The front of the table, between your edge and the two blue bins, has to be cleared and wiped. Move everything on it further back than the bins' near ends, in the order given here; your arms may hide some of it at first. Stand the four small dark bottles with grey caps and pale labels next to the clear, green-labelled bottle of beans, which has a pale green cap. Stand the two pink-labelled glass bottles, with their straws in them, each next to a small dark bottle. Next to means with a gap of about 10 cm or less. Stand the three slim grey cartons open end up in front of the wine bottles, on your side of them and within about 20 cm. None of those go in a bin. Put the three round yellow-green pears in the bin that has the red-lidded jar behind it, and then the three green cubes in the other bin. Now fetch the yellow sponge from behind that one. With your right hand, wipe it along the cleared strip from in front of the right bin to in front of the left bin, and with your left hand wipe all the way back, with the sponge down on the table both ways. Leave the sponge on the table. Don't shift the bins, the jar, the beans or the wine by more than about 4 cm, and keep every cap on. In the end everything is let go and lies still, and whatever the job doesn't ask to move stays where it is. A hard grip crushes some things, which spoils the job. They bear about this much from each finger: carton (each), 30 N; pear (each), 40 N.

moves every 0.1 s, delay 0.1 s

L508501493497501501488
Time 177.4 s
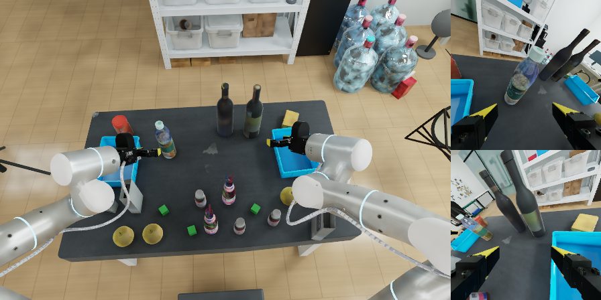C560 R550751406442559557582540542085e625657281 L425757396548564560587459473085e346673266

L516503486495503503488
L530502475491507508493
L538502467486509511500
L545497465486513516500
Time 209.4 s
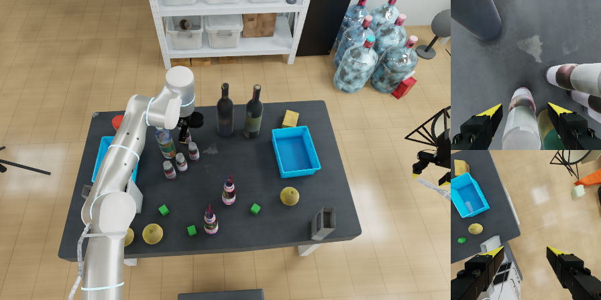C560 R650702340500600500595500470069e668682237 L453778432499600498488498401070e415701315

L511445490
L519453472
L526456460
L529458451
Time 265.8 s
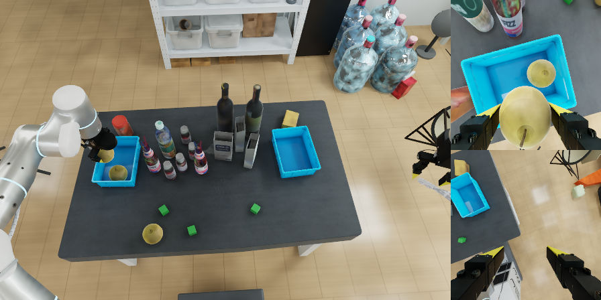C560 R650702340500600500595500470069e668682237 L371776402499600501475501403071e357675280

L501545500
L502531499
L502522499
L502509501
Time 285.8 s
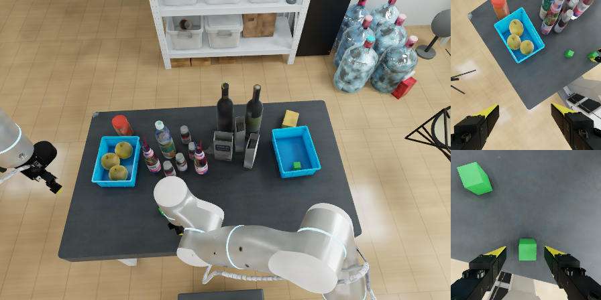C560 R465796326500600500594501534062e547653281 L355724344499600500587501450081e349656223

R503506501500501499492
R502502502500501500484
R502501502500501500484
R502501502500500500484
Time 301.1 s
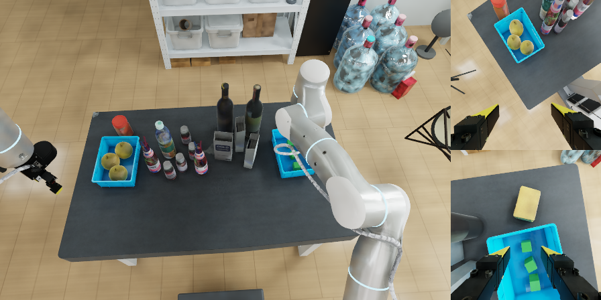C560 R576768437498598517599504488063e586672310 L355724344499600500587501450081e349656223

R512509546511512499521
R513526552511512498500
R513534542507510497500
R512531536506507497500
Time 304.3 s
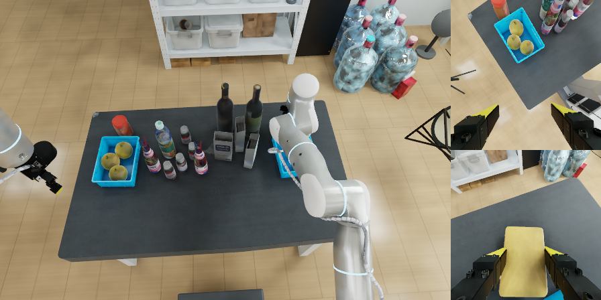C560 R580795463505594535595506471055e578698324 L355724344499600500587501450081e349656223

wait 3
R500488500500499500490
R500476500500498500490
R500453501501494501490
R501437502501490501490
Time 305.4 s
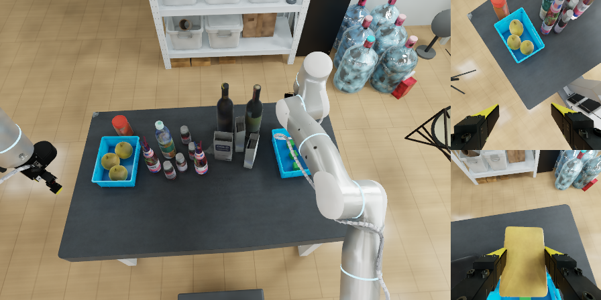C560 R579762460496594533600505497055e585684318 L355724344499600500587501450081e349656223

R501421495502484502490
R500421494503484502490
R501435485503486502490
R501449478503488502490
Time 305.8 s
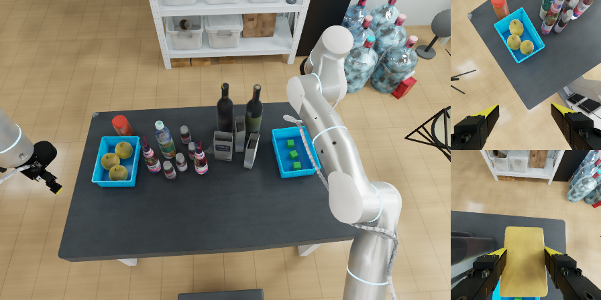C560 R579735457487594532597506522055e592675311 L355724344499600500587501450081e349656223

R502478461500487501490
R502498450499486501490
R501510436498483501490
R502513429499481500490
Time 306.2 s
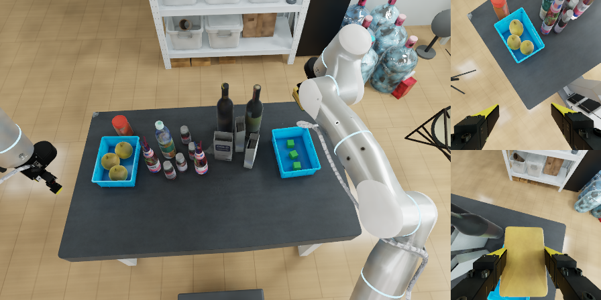C560 R580731440481594529590505542055e605662297 L355724344499600500587501450081e349656223

R501512425499480501490
R500514422498479502490
R501513424498480502490
R501512425499480501490
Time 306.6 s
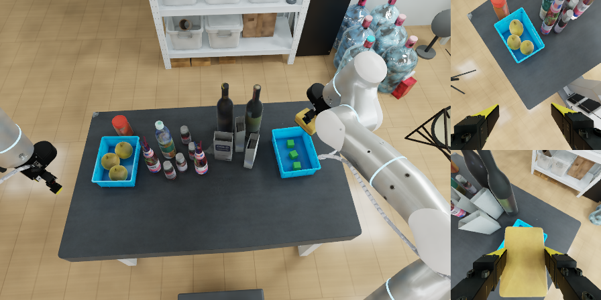C560 R582736412473594521574506567055e625656278 L355724344499600500587501450081e349656223

R500511426500480501490
R500511426500480502490
R501511426499480502490
R501511427499481501490
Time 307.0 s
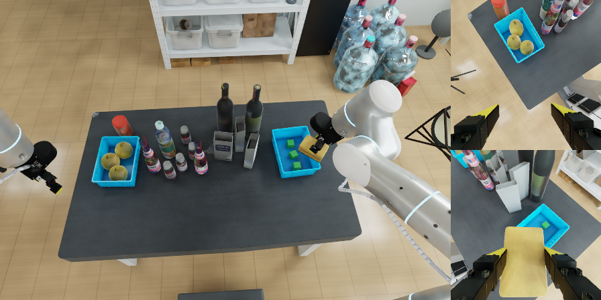C560 R583741384468594512550506586055e642658259 L355724344499600500587501450081e349656223

R500510430500482501490
R500511432500483501490
R500524445500485501490
R501537458500486501490
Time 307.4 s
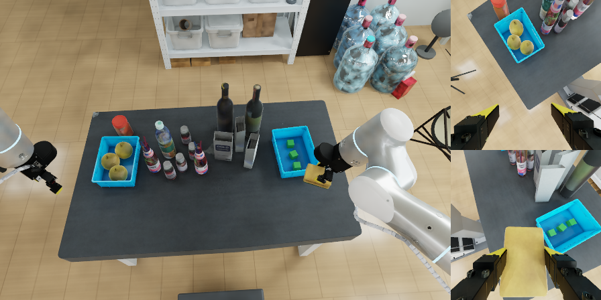C560 R584747360465594504526505596055e654664244 L355724344499600500587501450081e349656223

R502557470499486500490
R503569479498486500490
R504577482496487499490
R505579485496488499490
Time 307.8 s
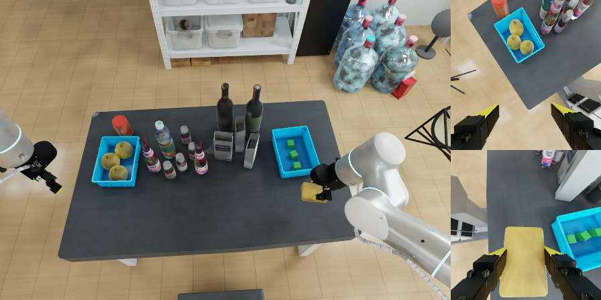C560 R583769353464593498503503600055e654665245 L355724344499600500587501450081e349656223

R504569488496490499490
R505560489495494498490
R504543493497497499490
R504532494497499499490
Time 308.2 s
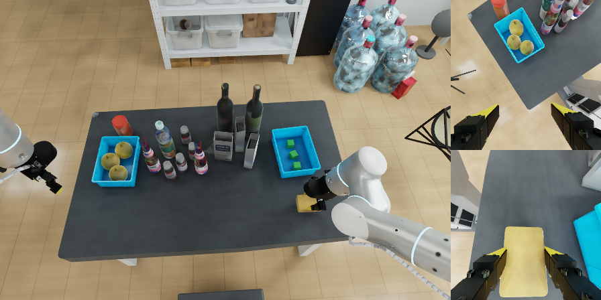C560 R584790351465594493492505600054e649662256 L355724344499600500587501450081e349656223

R503518495
R502508497
R502503499
R502502499
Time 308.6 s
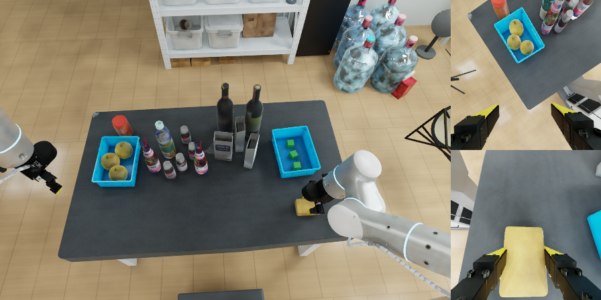C560 R584794350466594491492506599054e647662260 L355724344499600500587501450081e349656223

R503502499
R503501499
R502501499
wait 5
R491503500
R482506500500501500490
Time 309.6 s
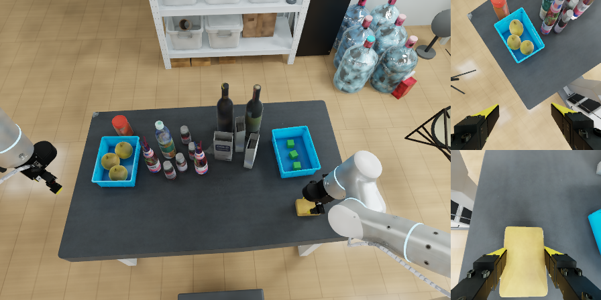C560 R584794350466594491493506600054e647662261 L355724344499600500587501450081e349656223

R464506498500501500490
R450504496499501500490
R440503492
R437503492499499499490
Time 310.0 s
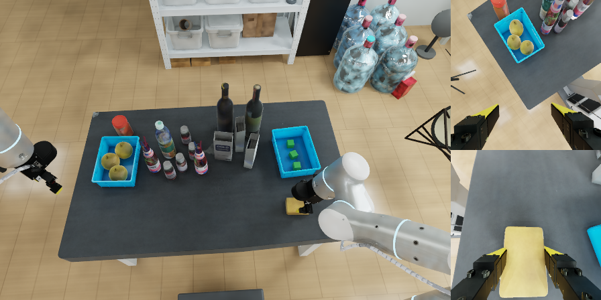C560 R569795351465593494498506600054e640660268 L355724344499600500587501450081e349656223

R436504492
R436504492499498499490
R437504493499499499490
R437503493499499499490e462496530
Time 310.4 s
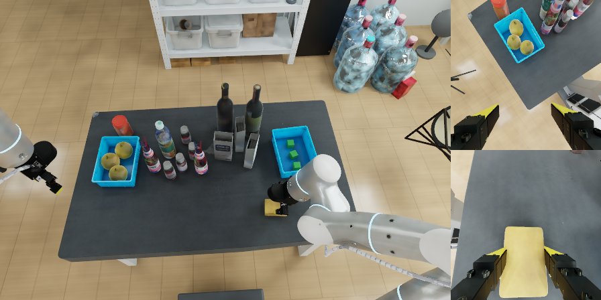C560 R545795350465593495502506600054e627658279 L355724344499600500587501450081e349656223

R437503493499500499490e460497529
R437503494
R437504494500498499490
R437503494500500499490
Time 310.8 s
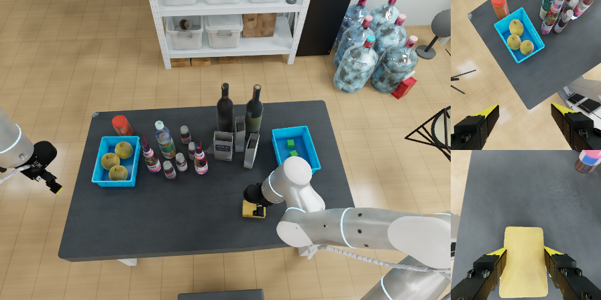C560 R522795348464593496506507600054e611656288 L355724344499600500587501450081e349656223

R437503494
R437503494500499499490
R436503494500500499490
R436503494500500499490
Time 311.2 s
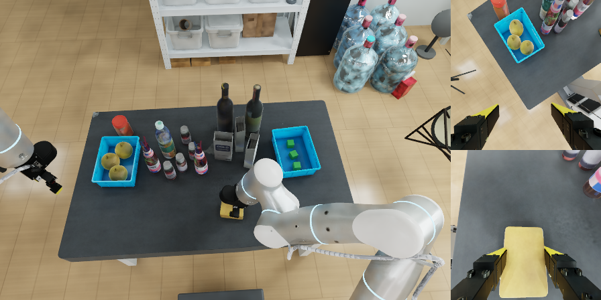C560 R500795347465594497510507599054e593656294 L355724344499600500587501450081e349656223

R436503494500500500490
R436503494500500500490
R436503494500500499490
R436503493501500499490
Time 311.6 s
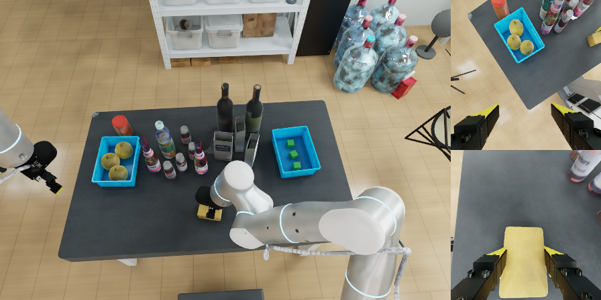C560 R477795346465594498514507599054e575658297 L355724344499600500587501450081e349656223

R435503493
R436503493500500500490
R436502494
R436503494500500500490
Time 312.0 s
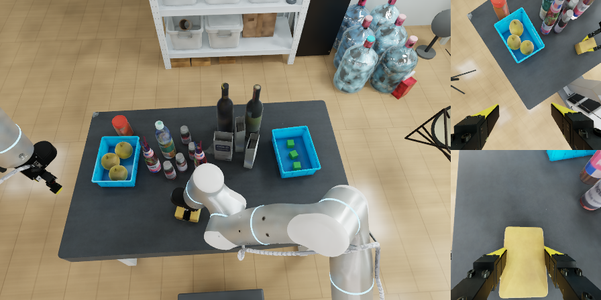C560 R454795345465594500516507598054e558662297 L355724344499600500587501450081e349656223

R435503493500501500490
R435503493500501500490
R435503493500501500490
R435503493500501500490
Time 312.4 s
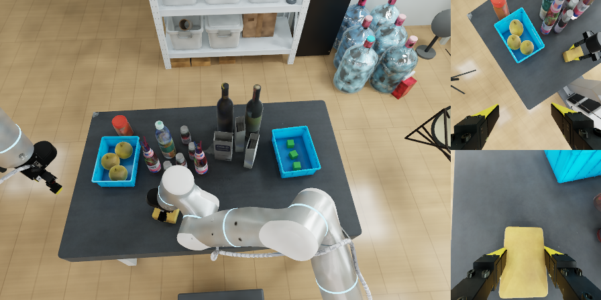C560 R431795344465594501520507598054e542669297 L355724344499600500587501450081e349656223

R435503492500501500490
R434503492500501500490
R434503492500501500490
R434503492500501501490
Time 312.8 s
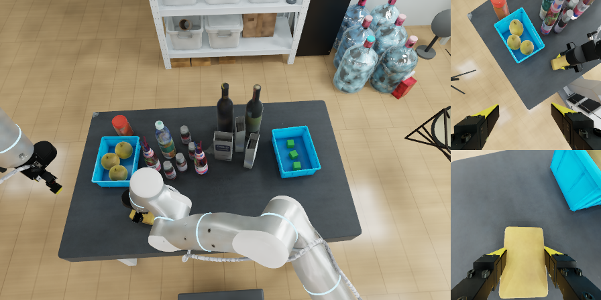C560 R408795343466594503524506597054e527679294 L355724344499600500587501450081e349656223

R435503492500502501490
R437503492
R446503492499501501490
R456503492
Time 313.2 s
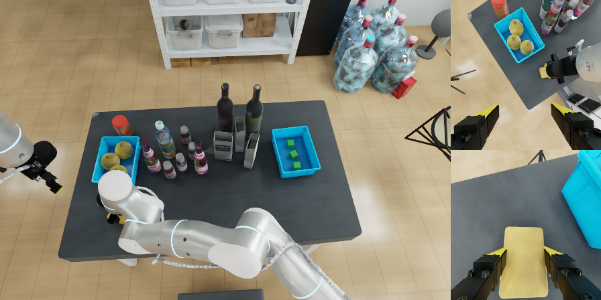C560 R386795341466594504527506596054e514691291 L355724344499600500587501450081e349656223

R474503493
R488503494
R496503495
R498502495
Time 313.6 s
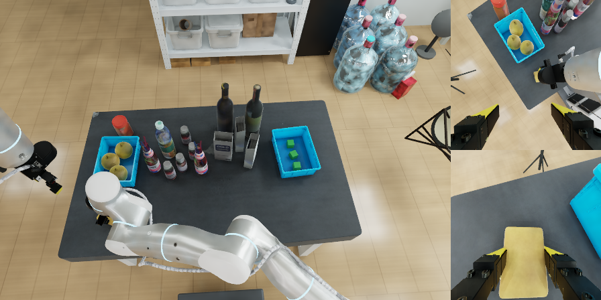C560 R380795341465594504527506596054e509697289 L355724344499600500587501450081e349656223

R498502495
R498502495
R498502496
R499502497
R500502497
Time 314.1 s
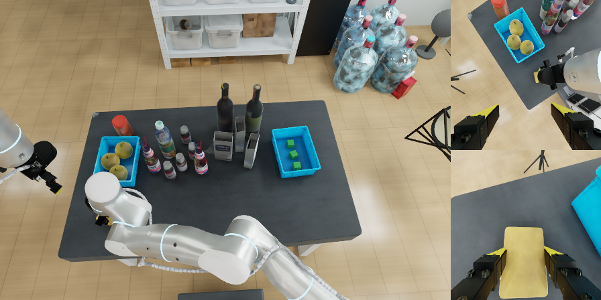C560 R380795340465594503527507596054e509698289 L355724344499600500587501450081e349656223

R500501498
hold
hold
hold
R500501500500500500532
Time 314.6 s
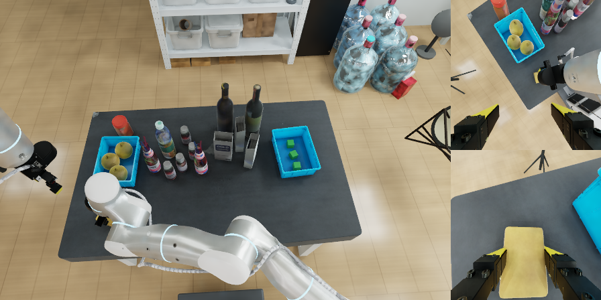C560 R380796340465594503527507596054e509698289 L355724344499600500587501450081e349656223

R500500500500500500532
R501489500500500500525
R500474502501501500506
R510459505
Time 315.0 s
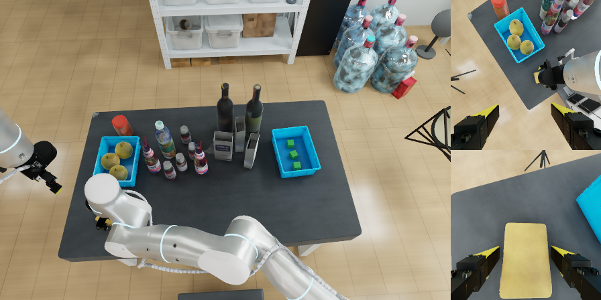C560 R381795338467594502527507596084e511694289 L355724344499600500587501450081e349656223

R521452507
R542454510
R556457512
R566463513 L505510498499493500500
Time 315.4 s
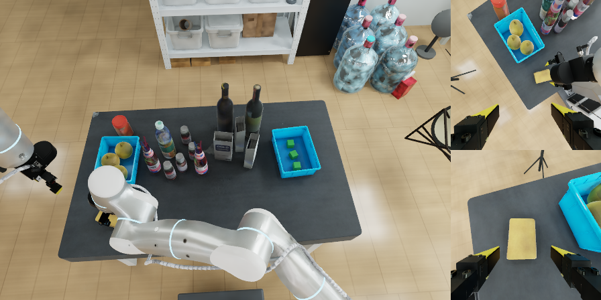C560 R394779340466594503526507596084e522680290 L355724344499600500587501450081e349656224

R569466514 L509519497497487501500
R570468513 L515535494494477501500
R570468513501501500500 L521544494492467502500
R570468513 L522549492490464501500
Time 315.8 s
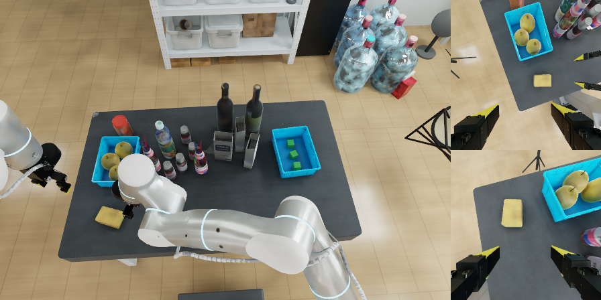C560 R419769343466594503526506596084e543663291 L360734343499600495599500486081e349656227

R570469514502502501500 L522548493490463500500
R570469514 L519547493490462498500
R571470513 L518547493490461497500
R570470513 L517547491490460496500
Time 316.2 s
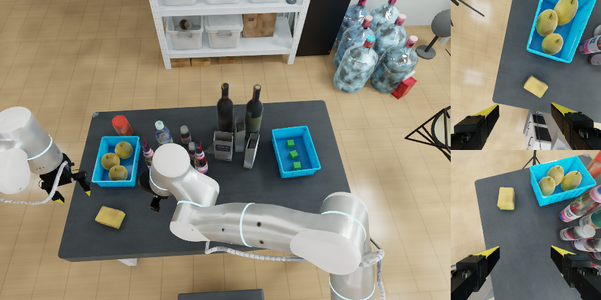C560 R445758347466594504526505596084e565652288 L369750343508599485589499545081e350657234

R570470513 L518548490491461495500
R570471513501502500500 L519550488492462494500
R570471513 L520552486492462493500
R569471513502502501500 L518548484493470494500
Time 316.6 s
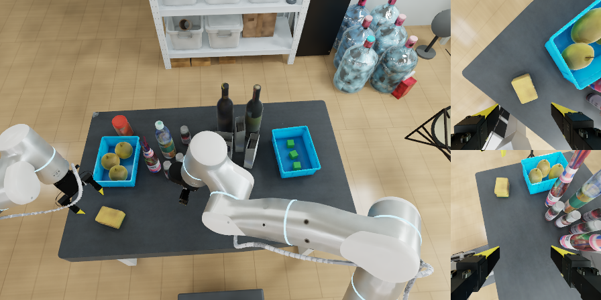C560 R470749350467594504526504597084e588647283 L378767343526596488547498588081e349658236

R570470513502503502500 L516543484495478495500
R570471512501503501500 L511525489497489497500
R570471513 L505511490498498499500
R569471513502502502500 L502502498
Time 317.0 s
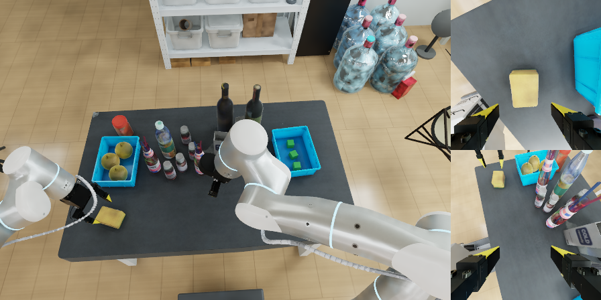C560 R496740354468595505526503596084e610647274 L382778340532594490529500596081e348659236

R570471513502503502500
R570471512501503502500
R569470513501503502500
R569470513501503502500
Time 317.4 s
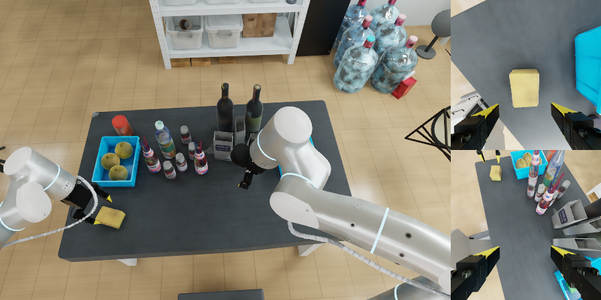C560 R519731357468595506526502597084e626650266 L382778339532594490529500596081e348659236

R570470513502503502500
R570470514502503502500
R570470513502503502500
R570470514502504502500
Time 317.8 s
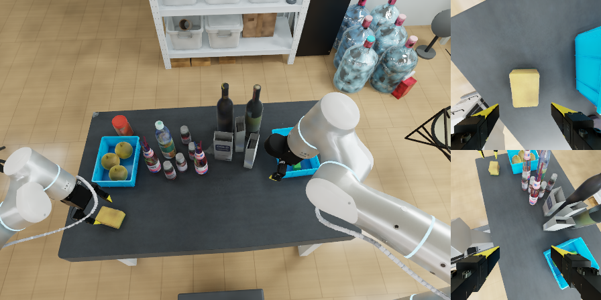C560 R547721361469595507526502597084e641655255 L382778339532594490529500596081e348659236

R571471513502504502500
R571471513501503502500
R571471512501503502500
R570471513502504502500
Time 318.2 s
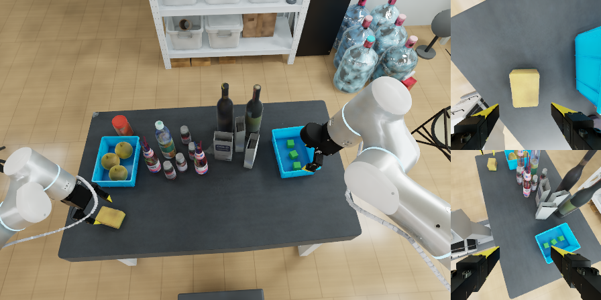C560 R573711365469595507526501597084e649659248 L382778339532594490529500596081e348659236

R570472512502504502500
R560476510502503502500
R551480510501503502500
R530488506501503501500
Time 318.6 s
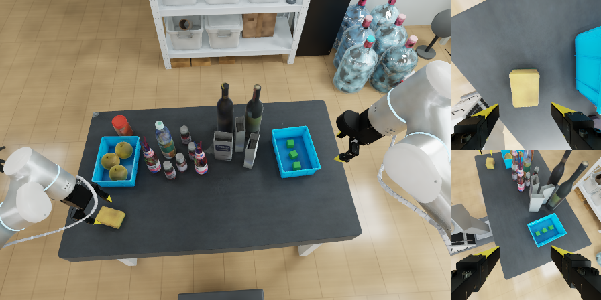C560 R594703369468594508527501596084e652662244 L382778339532594490529500596081e348659236

R514494505501503501500
R506499502
R505499502
R505499502
R505499502
R504499501
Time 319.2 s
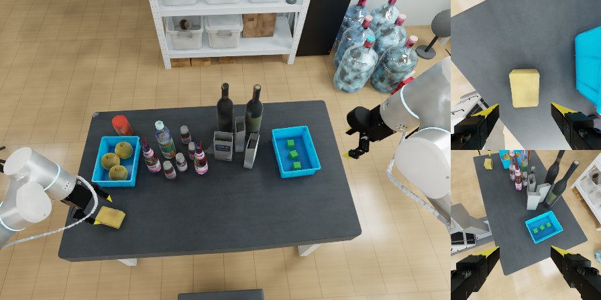C560 R597702370467594510529500596084e652662244 L382778339532594490529500596081e348659236

R503499501
R502500500
R501500500
hold
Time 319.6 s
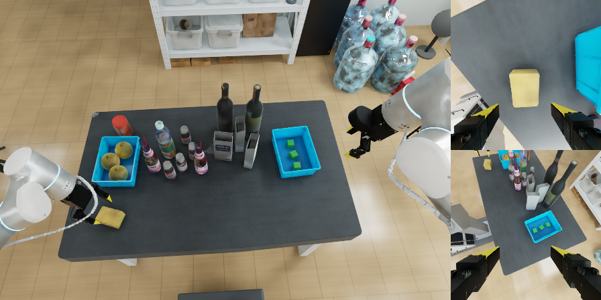C560 R598701370467594510529500596084e652662244 L382778339532594490529500596081e348659236

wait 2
L501509500500499499500
L503518499500498499500
L504532496498498500500
L504540495
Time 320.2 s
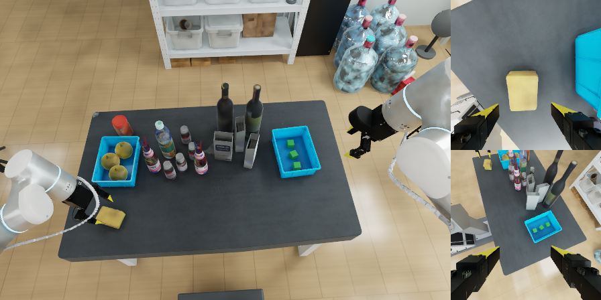C560 R598701370467594510529500596084e653662244 L382783341532594492527498596081e347660239

L503535494
L502527494
L501514497499499499460
L501507498499499499460
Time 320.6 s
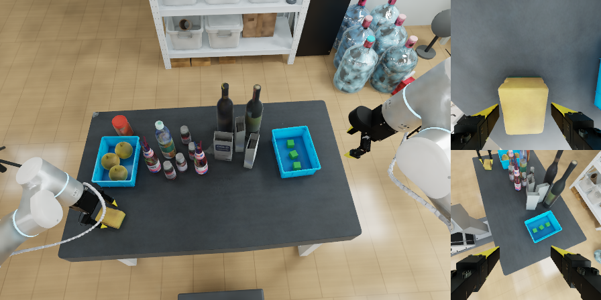C560 R598701370467594510529500596084e653662244 L383793340533594491527500596066e347662244

L501503498499500500460
L500502499500500500460
L500502499500500500460
L500502499500500500460
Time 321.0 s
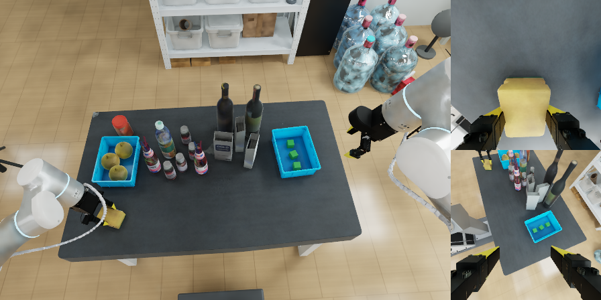C560 R598701370467594510529500596084e653662244 L383794339533594491526500596054e347662245

hold
L510504499
L520506500
L540505499
L557503498
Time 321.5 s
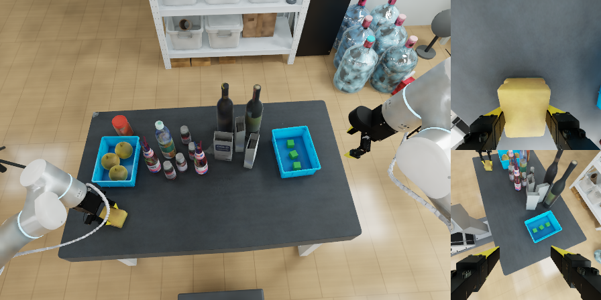C560 R598701370467594510529500596084e653662244 L388794341532594493523499597054e348662247

L568504494498504499490
L570504493498504499490
L569504494499504499490
L570504493499504499490
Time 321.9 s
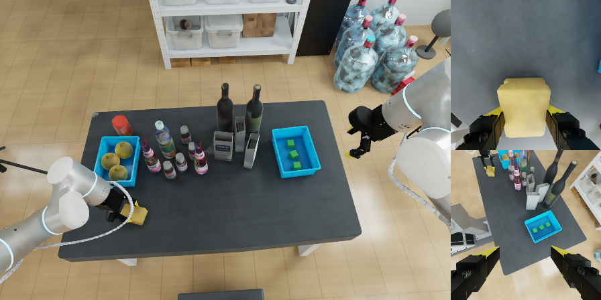C560 R598701370467594510529500596084e653662244 L409794343533594493523499597054e350663254

L569504493499503500490
L569504493499504500490
L569504492499504500490
L568504493499503500490
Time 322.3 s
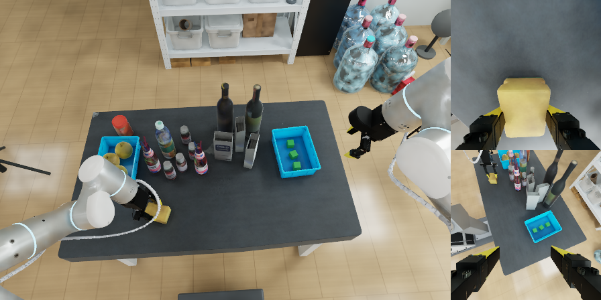C560 R598701370467594510529500596084e653662244 L433794345533594493523499597054e356664265

L568504492499504500490
L567504493499504500490
L567504494499503500490
L566504494
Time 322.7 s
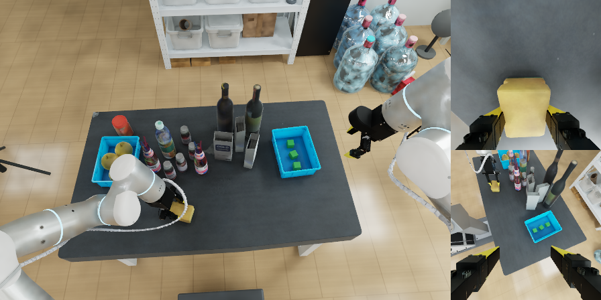C560 R598701370467594510529500596084e653662244 L461794346533594493524499597054e368666278

L566504494499503500490
L566504495499503500490
L566504495
L566504495
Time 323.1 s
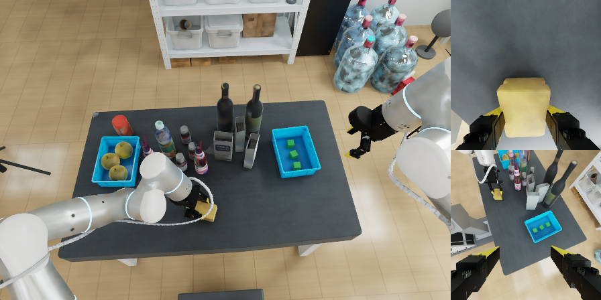C560 R598701370467594510529500596084e653662244 L485794347534594492524500597054e382668289

L566504495
L566504495
L566504495
L566504495
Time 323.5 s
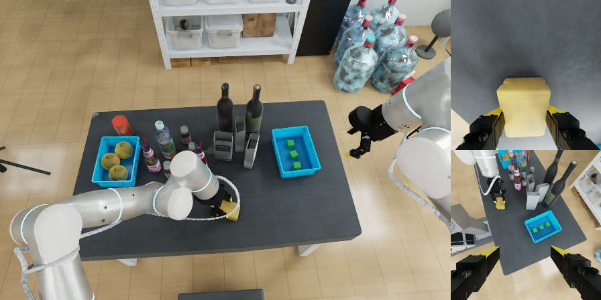C560 R598701370467594510529500596084e653662244 L510794348534594491525500597054e399671297

L566504496
L565504496
L565504496
L566504496
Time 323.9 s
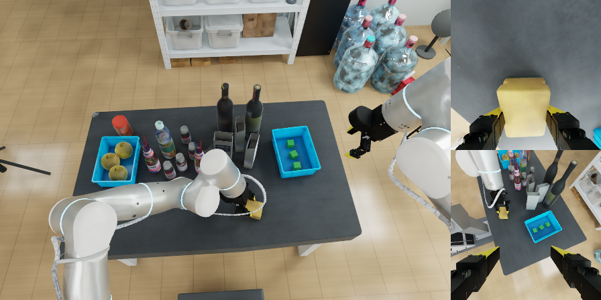C560 R598702370467594510529500596084e653662244 L534794349534594491525500597054e418675301

L566504496
L566505496
L565505496
L565504496
